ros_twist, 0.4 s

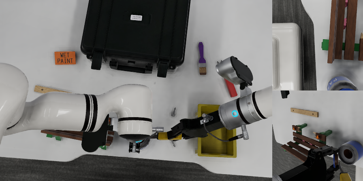R 252 -79 157, -29 71 -65, -3 -68 -73, 16. L 248 14 85, 0 0 -100, 100 2 0, 40. Camera 156 3 975, 23 2 -97, 10 -99 0

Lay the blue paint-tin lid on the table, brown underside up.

right_twist: {linear: {x: 0.000, y: 0.000, z: 0.000}, angular: {x: 0.00, y: 0.00, z: 0.00}}
right_gripper: {position: 0.000}
left_twist: {linear: {x: 0.003, y: 0.000, z: 0.004}, angular: {x: -0.03, y: 0.02, z: 0.02}}
left_gripper: {position: 0.030}
